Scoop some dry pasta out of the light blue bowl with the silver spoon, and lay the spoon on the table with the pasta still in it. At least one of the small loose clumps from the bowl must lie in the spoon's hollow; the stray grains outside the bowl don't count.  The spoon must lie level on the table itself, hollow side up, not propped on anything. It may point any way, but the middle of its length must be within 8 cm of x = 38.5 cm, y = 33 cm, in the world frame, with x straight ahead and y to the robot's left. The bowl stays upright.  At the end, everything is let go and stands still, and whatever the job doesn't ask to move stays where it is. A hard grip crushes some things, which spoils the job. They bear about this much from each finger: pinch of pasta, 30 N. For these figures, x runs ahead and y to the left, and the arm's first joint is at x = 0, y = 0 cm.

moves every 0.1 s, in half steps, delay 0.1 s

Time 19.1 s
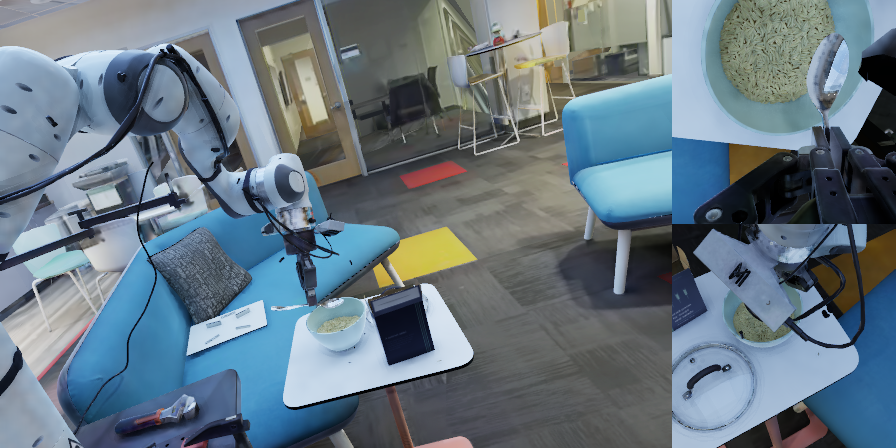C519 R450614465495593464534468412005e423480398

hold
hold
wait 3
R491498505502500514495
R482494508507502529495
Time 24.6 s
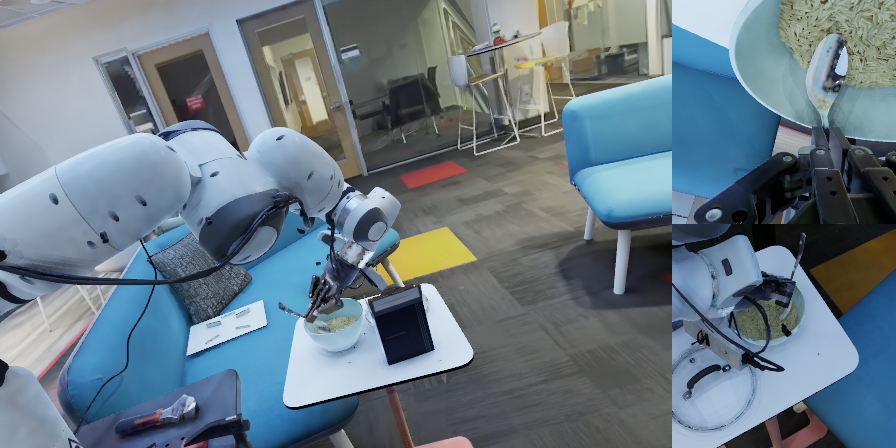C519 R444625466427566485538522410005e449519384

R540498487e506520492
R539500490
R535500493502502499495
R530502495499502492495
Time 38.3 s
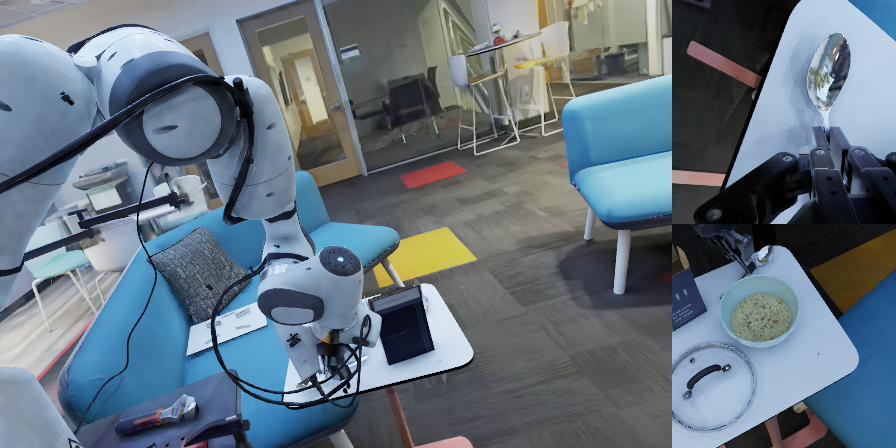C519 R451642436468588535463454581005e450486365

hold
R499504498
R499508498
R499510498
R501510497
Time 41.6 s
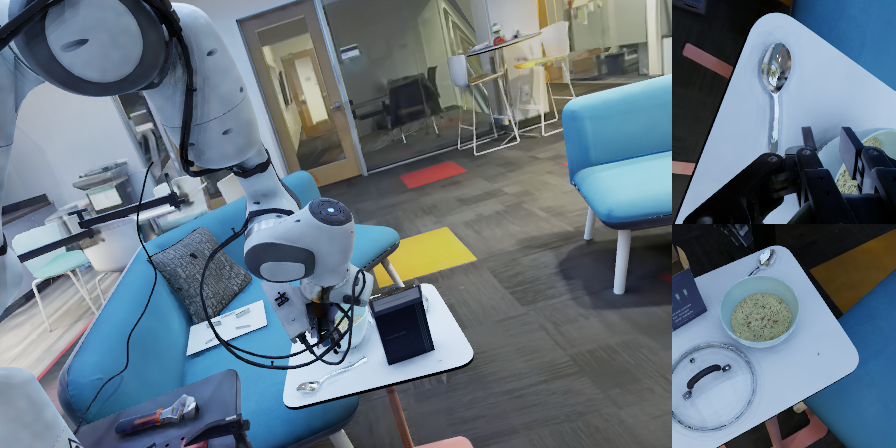C519 R452620436466587535462453580021e440467360

R498488492
R498488492
R498488492
R498488492
R498488492
R498490492
R498492494
R499496496
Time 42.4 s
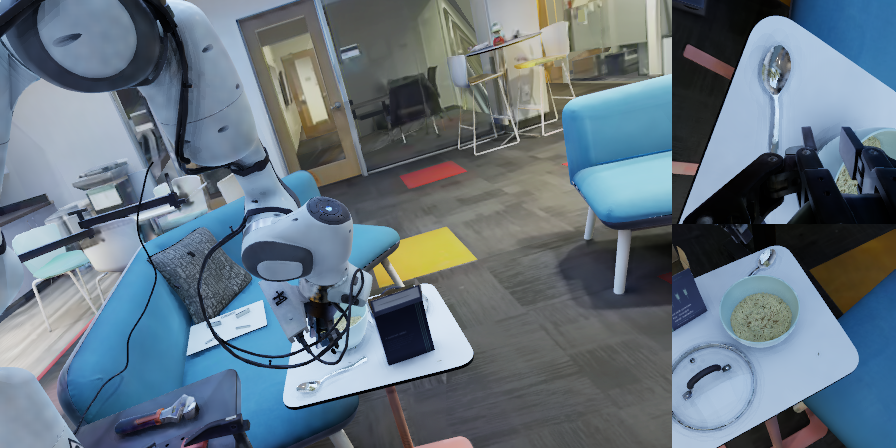C519 R452619435467588535463454581021e439466360

hold
hold
hold
hold
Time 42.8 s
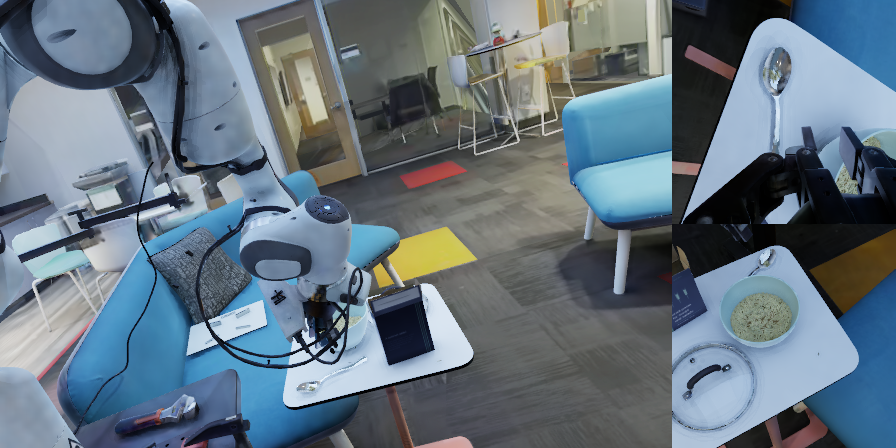C519 R452618434467588535463454581021e438466360

hold
hold
hold
hold
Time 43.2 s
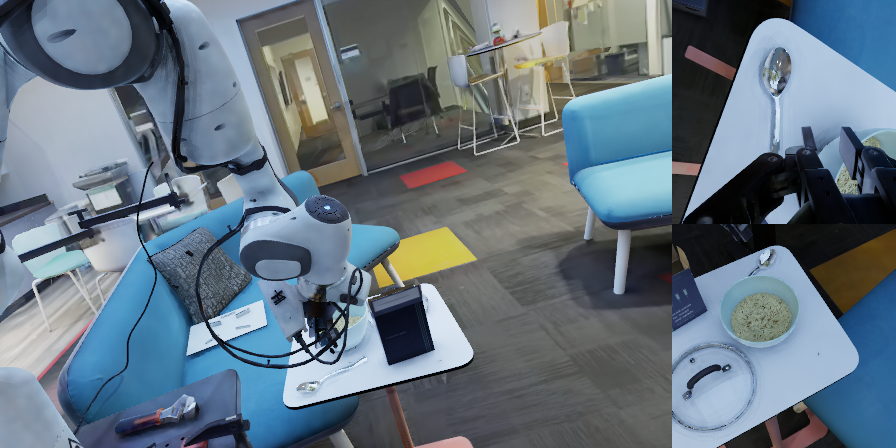C519 R452618434467588535463454581021e439466360

hold
hold
hold
hold
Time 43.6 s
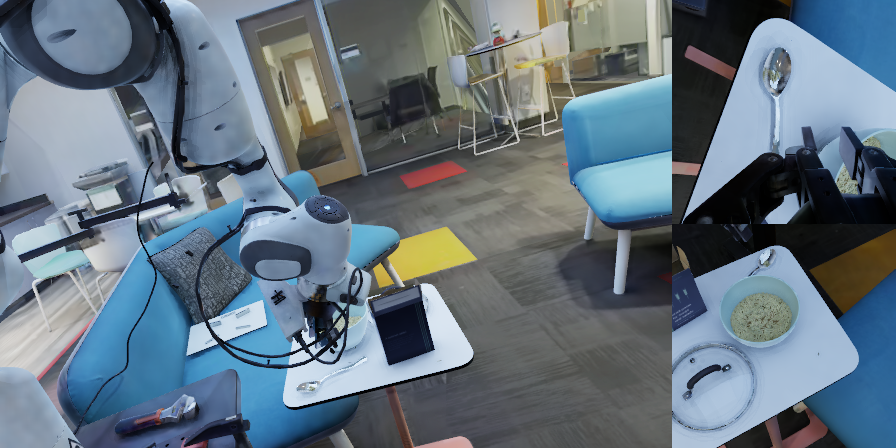C519 R452618434467588535463454581021e438466360

hold
hold
hold
hold
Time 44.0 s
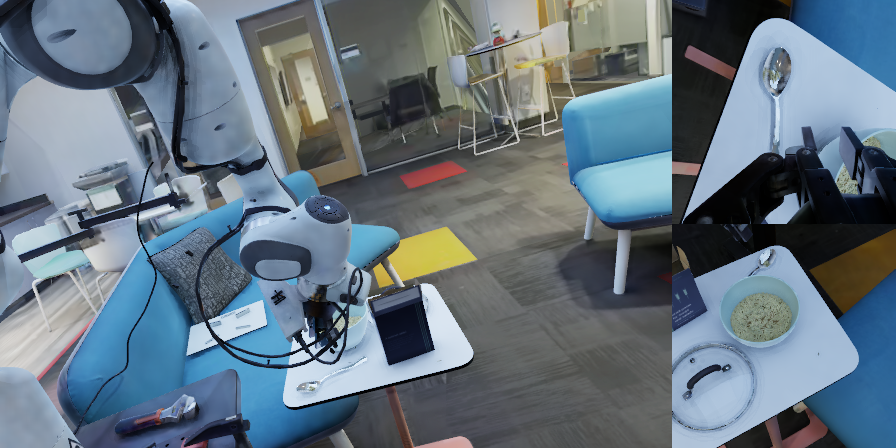C519 R452618434467588535463454581021e438466360

done
